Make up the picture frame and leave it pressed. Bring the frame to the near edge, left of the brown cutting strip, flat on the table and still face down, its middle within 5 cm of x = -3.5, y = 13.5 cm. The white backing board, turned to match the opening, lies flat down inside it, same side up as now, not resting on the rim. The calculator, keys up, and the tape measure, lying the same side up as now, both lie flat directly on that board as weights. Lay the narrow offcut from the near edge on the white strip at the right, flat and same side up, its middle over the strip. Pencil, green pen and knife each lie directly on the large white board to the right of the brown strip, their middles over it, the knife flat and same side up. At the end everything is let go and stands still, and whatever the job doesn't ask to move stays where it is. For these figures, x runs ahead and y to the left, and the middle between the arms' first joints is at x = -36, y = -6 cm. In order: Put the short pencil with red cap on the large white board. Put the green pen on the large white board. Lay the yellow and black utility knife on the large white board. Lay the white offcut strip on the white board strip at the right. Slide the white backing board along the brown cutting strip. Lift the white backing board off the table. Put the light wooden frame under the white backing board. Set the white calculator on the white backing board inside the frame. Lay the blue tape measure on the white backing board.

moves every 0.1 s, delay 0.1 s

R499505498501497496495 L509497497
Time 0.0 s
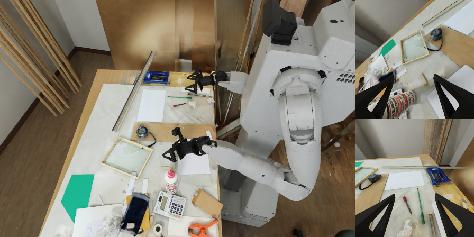C555 R512757498408535516518503598089e666748464 L487757382423561518550541576089e631750343

R498511496502493492495 L518495495
R495519494502487485484 L534492490
R493525494504483480487 L544491487e551481507
R491532494506479474476 L549490484500505497493e551476498
R489535492506476471483 L550492483500508493493
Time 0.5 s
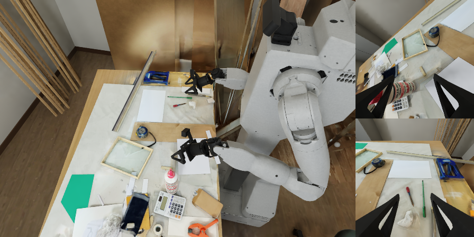C555 R510766494417556500500500600065e662750477 L500752378423561518550541576087e643745340

R492537495506476471479e450468656 L540494478498517489477
R493524500505484480489e457461644 L519497484497514493481e502487465
R496531500506481475495e436434674 L513497482497518491492
R500535501507480473496e427423672 L512497479497522487482
R502538507508480471495e418415666 L513498477496529484482e461482427
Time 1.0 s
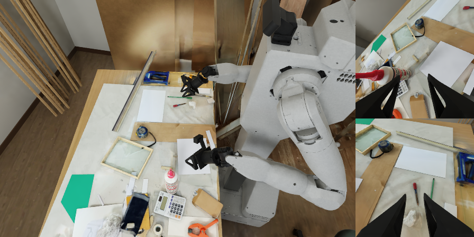C555 R505772487431570485480501598038e650748506 L515750370438572533571532563057e651736327

R505534516509484474500e425416649 L509499471495532483473e450479423
R509533524510487476500e434418633 L508500470495533481482e443475425
R513531531510491478500e443422615 L507498469495534480475e438471427
R514527536510494481500e453426599 L507497467495535479485e434465427
R513523538509497485500e461433583 L505497469495531482485e440462435
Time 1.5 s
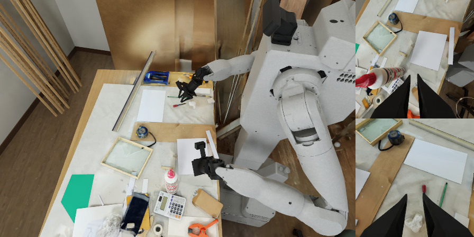C555 R503776480442578476466504594034e636738531 L521751362472583548594515530010e637729302

R511517537508499488500e469440568 L503496470495527485493e445460441
R508512534507500492500e479454549 L501496477496519489500e459469457
R504506529506501496500e488468532 L499497484497512493500e472479473
R500500521504501499500 L496498491498505498500e486490487
R500500510 L498498498
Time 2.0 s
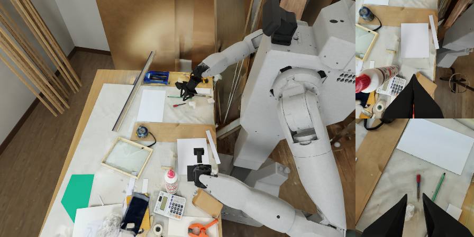C555 R506780489453586481464501593034e626722550 L522750354498588548600500504000e622718285

R503504500 L500499500
R504504500
R503503501
R503503502
R503503502
R502502501
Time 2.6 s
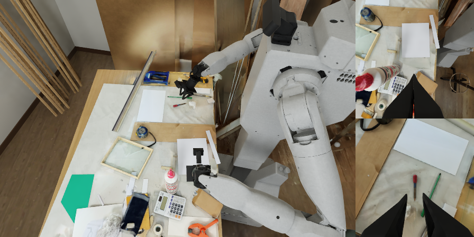C555 R505780490453586482464500593034e626721551 L521750354498588548600501503000e621718285

R501502500
hold
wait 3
R498510500
R496519499
R495529499500501500500
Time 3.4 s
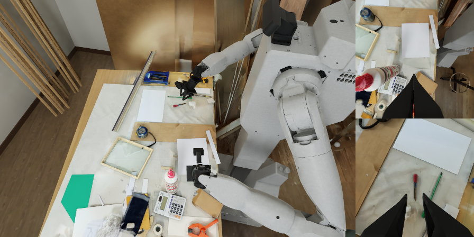C555 R506784490453586482464501593034e626721551 L521750354498587548600500503000e621718285

R493532497e488504497
R495525497e487499502
R494514502
R491504505
R495504502
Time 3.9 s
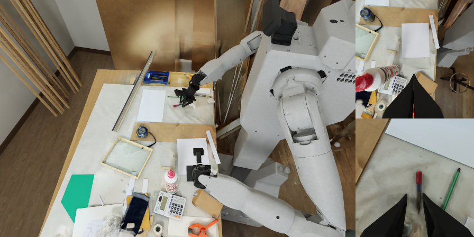C555 R505797488454586481465502594034e623723549 L521750354498587548600500503000e621718285

R499505501e494495505
R500504500e493493506
R497500500
R497502502
R500502500500500500466
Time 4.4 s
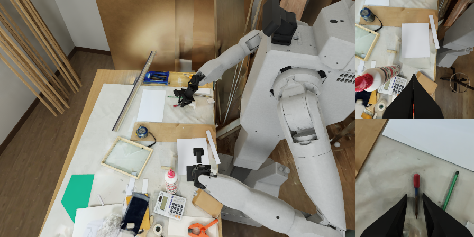C555 R503798489452586481465501594034e620722550 L521750354498587548600500503000e621718285

R501501499500500500466
R500501502501501500482
R500501502501501500495e497497503
R500501502501500500495e498497503
R500501501500499500495
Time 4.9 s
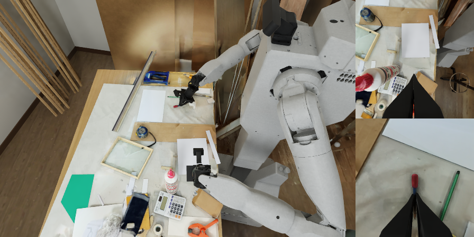C555 R503798488452586481465501594006e620722550 L521750354498587548600500503000e621718285

hold
hold
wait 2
R500491500
R500481500
R493468499501496500495
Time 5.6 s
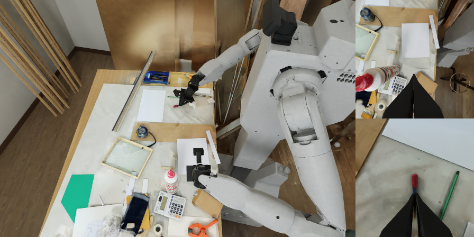C555 R504798489453586481465501594006e619721551 L521750354498587548600500503000e621718285

R484458495500491501495
R463466491499480502495e458478513
R448479489500471503495e438477510
R433489484500460501495e416476502
R416491483501450501495e394473492
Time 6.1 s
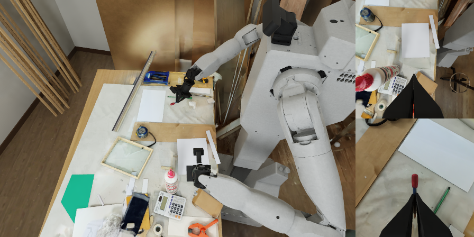C555 R497787486457586472449502586006e611716555 L521750354498587548600500503000e621718285

R400489479501440501495e373471479
R391486474501434502495e362471466
R400487479503437501495e368470464
R400488481505434500495e364469453
R413487487507440499495e377470455
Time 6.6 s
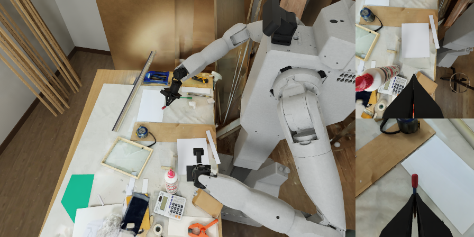C555 R481789480465583457425503566006e592713552 L521750354498587548600500503000e621718285

R413487489508440499495e376470445
R424486493509446499495e390471447
R432496495509452499495e400478442
R441507496509458499495e412485437
R456512498507469499495e434492445
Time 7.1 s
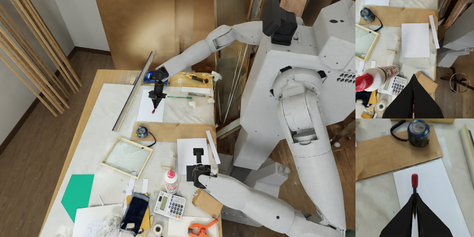C555 R462790475485583446404500528006e567710540 L521750354498587548600500503000e621718285

R471516497505479499495e454497456
R484516497504489499495e473501470
R493511495501497500495
R500505492
R501504499
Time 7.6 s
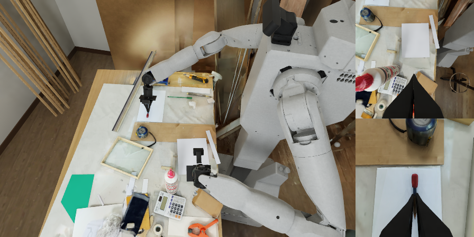C555 R452796473497586449400499505006e552709526 L521750354498587548600500503000e621718285

R500502501500500499519
R500499498500499500519
R500498498500499500514
R501498498
R501498498
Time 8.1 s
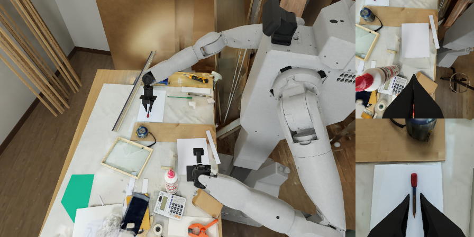C555 R452798474497586449400500506023e552710525 L521750354498587548600500503000e621718285

hold
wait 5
R499491500
R499481500
R505469503502494502500
R509463512504490504500
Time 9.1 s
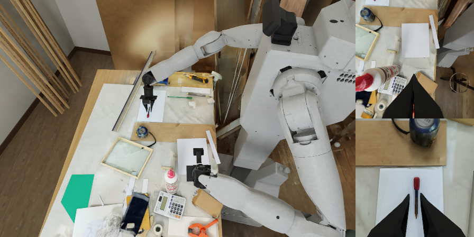C555 R454794472499586449400500503023e552708528 L521750354498587548600500503000e621718285

R518472522507481507500
R526485526509473509500
R537493529511465510505
R544495531513461511505
R545493534514459512505e530484534
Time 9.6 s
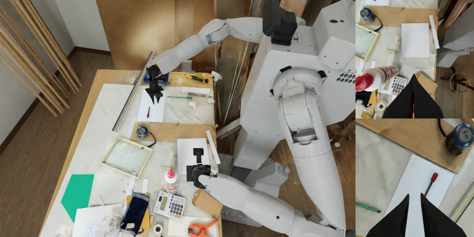C555 R467785482506594465411490456026e558698541 L521750354498587548600500503000e621718285

R543490535513458513500e535487533
R543492532512460512500
R546497530512462510500
R539497526511468508500
R530495522508474507500e534496519
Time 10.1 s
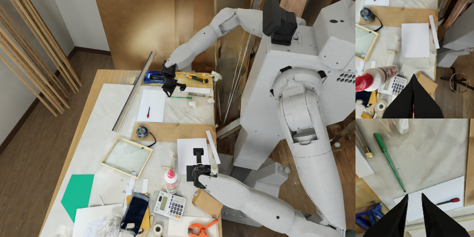C555 R489784498501600493468494406030e574691557 L521750354498587548600500503000e621718285

R518493515505482506500e527500512
R516498510503489503500
R513503503502494500500
R505502501
hold
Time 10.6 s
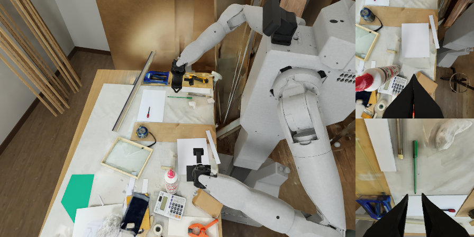C555 R497783506494600501491501400030e584689563 L521750354498587548600500503000e621718285

R499499498
R499499498
R499499498
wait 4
R503510500
R507520499
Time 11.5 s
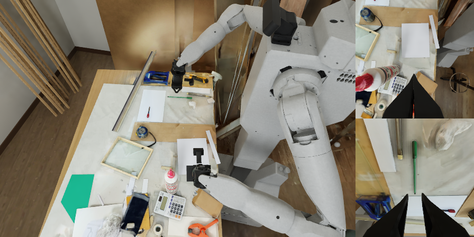C555 R497783506493600501492501400030e584690562 L521750354498587548600500503000e621718285

R509531499499499500500
R511538499
R508531502
R504520500
R500511500e501510496
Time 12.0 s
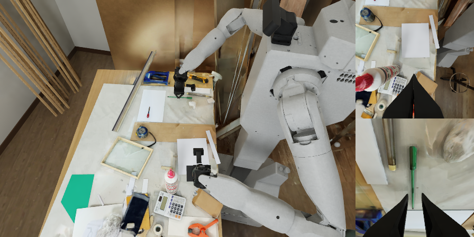C555 R500796504494600500494500400030e585694560 L521750354498587548600500503000e621718285

R498507502e502509496
R501508501
R505510502
R503508501
R501505501
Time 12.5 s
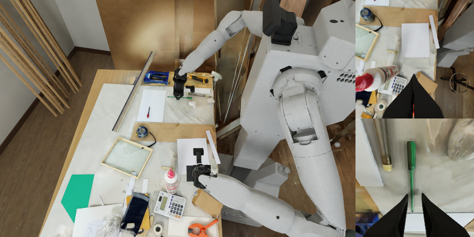C555 R499798504493600500493499400030e585697559 L521750354498587548600500503000e621718285

R501503501501500500470
R501503501500500500470
R502503501500500499485
R502503501500501499494
R502502501500501499494
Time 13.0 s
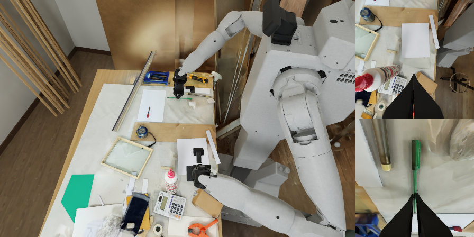C555 R499798504492600500494500400007e584697559 L521750354498587548600500503000e621718285

R501502502500500500494
R501502501
R502502501
R502502501
R502502501
R502502501
R502502501
R501501501
R501501500
hold
R501502501
R501501501
R502501501
R502501501
R502491500
R501480500
R491467498500507500494
R479457497500513501494
R457465495500524503494
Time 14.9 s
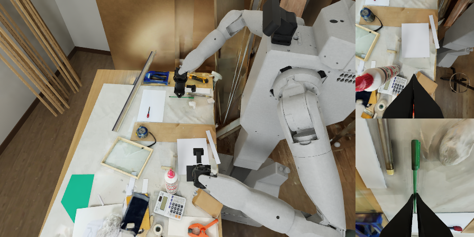C555 R500794504497600501487501401007e583697559 L521750354498587548600500503000e621718285

R446478491500533503494
R441492486500538502494
R462496483499523501494
R462497484499524501494
R472496490499519501494
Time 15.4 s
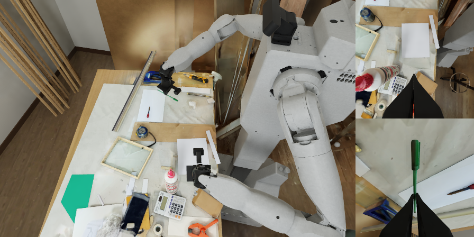C555 R479786500496600504438500421007e571700550 L521750354498587548600500503000e621718285

R461496496501526501494
R470494491500520501494e482513478
R460494491500525502494e476514470
R470495486498520501494
R465499486499524500494
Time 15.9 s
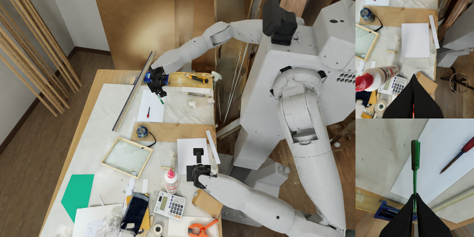C555 R463786501496600506411500454007e562705540 L521750354498587548600500503000e621718285

R476497489499517500494
R466495493500522501494
R473493491499516501494
R472502494499516502494
R474512489499516502494
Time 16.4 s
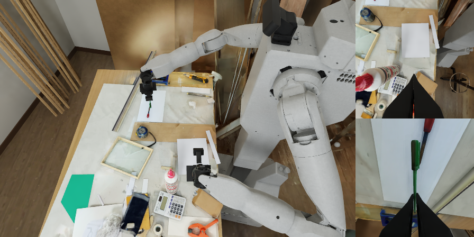C555 R452788498500600507401501487007e552708527 L521750354498587548600500503000e621718285

R482517492500511501494
R494518491
R499514493
R498509496
R497503500
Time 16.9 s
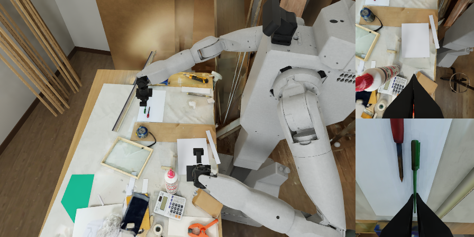C555 R446797494500600506400500498007e547711517 L521750354498587548600500503000e621718285

R497501499
R496498499499500500518
R497498500499500500518
R498497501500500501514
R497496498
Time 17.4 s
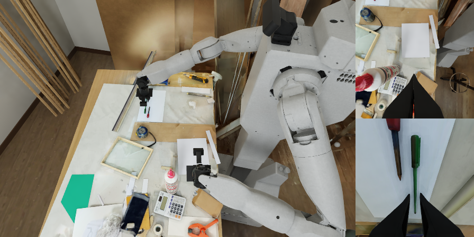C555 R446798496501600506400501500022e547712516 L521750354498587548600500503000e621718285

R497496499
R497496498
R497497499
R498497499
R499498499
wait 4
R500489501
R500479500
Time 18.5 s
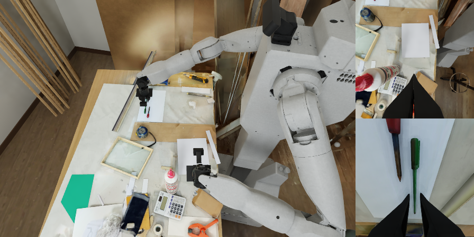C555 R446798495500600506400500499023e548711517 L521750354498587548600500503000e621718285

R507469504499497500500
R513463516499494500500
R527475529499490499509
R523490525499492500509
R531499527499491499505
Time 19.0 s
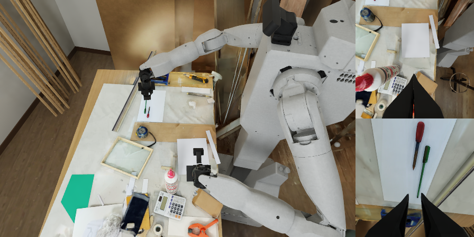C555 R452784498499600504401499487029e553707529 L521750354498587548600500503000e621718285

R527503518499492498500
R533502518499489498507
R526500515499491499507
R534498519498488499500
R528500521499491499500
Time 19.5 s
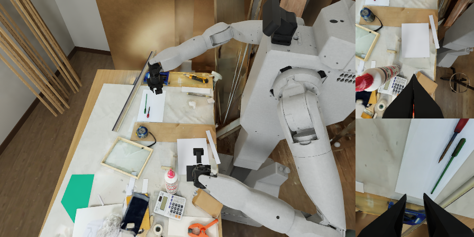C555 R465783506500600502405500470038e565705542 L521750354498587548600500503000e621718285

R536502531500489498506
R528501520499491498506
R535500522498489498500
R527499517499491499500e525496516
R535499520499488499507e532494519
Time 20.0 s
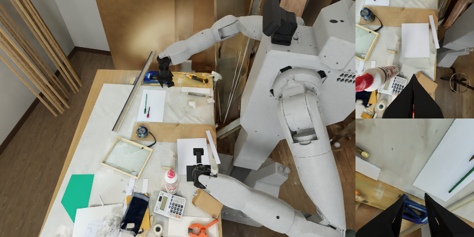C555 R479783517501600500412501452043e577701553 L521750354498587548600500503000e621718285

R529502518499491499507
R538501528499489498500
R527500520499492498500
R535499523499489498507
R526499518499491499507
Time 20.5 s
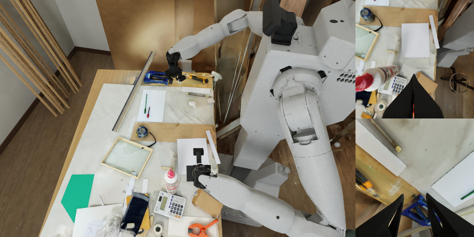C555 R493782527503600498423501437051e591696562 L521750354498587548600500503000e621718285

R538500523499488498500
R528501519499491499500
R539499527499488498507
R549498533499483498507
R556499535498482498509
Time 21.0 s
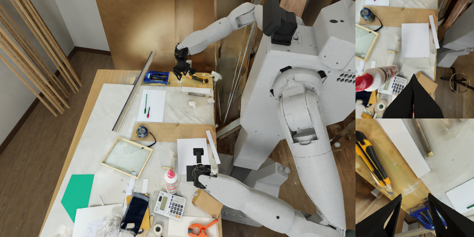C555 R508782537504600496439500421060e603689568 L521750354498587548600500503000e621718285

R557499540499484497506
R542499531500488497505
R529498521500492498500
R514499508499496499500
R505500498
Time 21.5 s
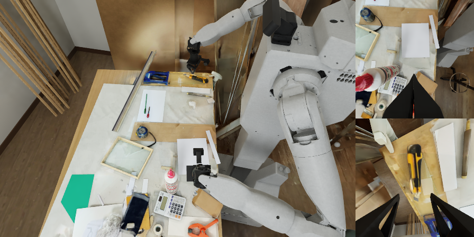C555 R528781553508600497458501409069e619679574 L521750354498587548600500503000e621718285

R502502497
R501501498
R501501499
R501501498
R501501499
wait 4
R505508498
R510516496
R515527494
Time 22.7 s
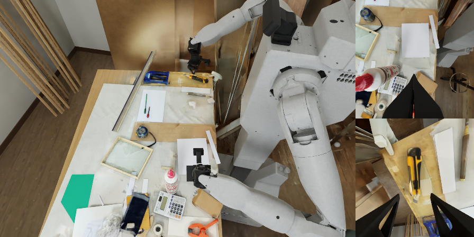C555 R530782552508600496459500409069e620679574 L521750354498587548600500503000e621718285

R516533493500499500500
R509529495
R504522499
R499514502
R497509502
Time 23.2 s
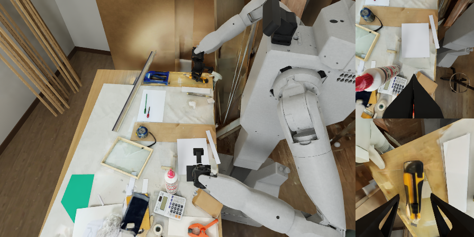C555 R536796548510599496461500408069e620683572 L521750354498587548600500503000e621718285

R498507502
R498505502
R499503501501501501460
R498501501501501501460
R499500501500500500461
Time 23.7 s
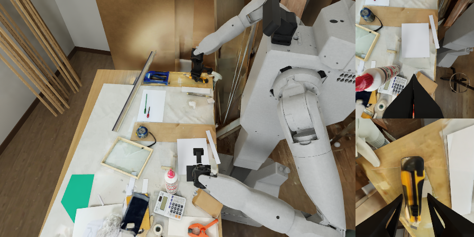C555 R535798549508600496460500408048e619684572 L521750354498587548600500503000e621718285

R499500501500500500475
R499500501500500501475
R499500501500500501475
hold
hold
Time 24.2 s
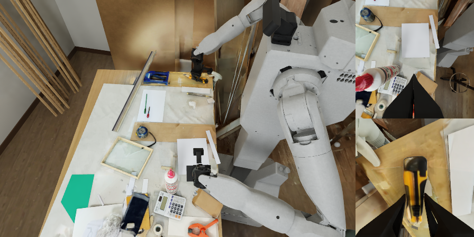C555 R535798549508600496461500408041e619684572 L521750354498587548600500503000e621718285

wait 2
R500489500
R499478500
R492466494500504500490
R483457493501507500490
R465468480501514502490
